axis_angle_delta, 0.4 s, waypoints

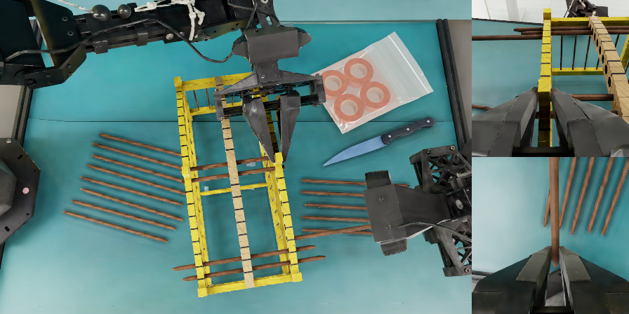R -61 -251 163, 0 0 -100, 99 15 0, 5. L 24 -50 191, -94 -15 -30, -15 99 -1, 9. Camera -135 6 694, 29 1 -96, 0 -100 -1

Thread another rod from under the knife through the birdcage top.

right position: -0.1 0.7 0.0; rotation: -0.02 0.92 -0.40 0.2; gripper: 0.0
left position: 0.0 0.0 -1.1; rotation: 0.34 -0.93 -0.12 1.6; gripper: 0.0
